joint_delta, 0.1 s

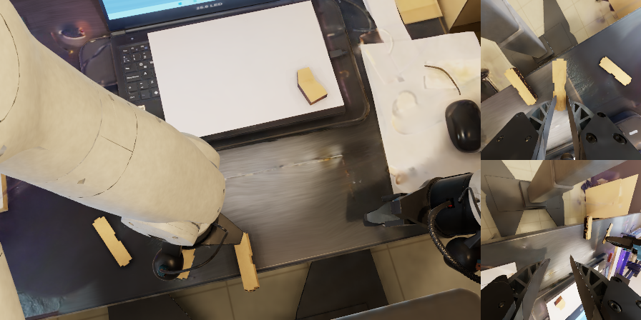R joints -130 56 64 -139 -34 10 -22, 203 -184 109, 17 52 -84, 9 84 53, 40. L joints 147 92 -114 -124 14 -6 -17, 249 76 61, 0 0 -100, 51 86 0, 20. Camera 102 39 817, 31 -7 -95, -23 -97 0

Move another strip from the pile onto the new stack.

R503471439520463515442501 L511503485506456513482494
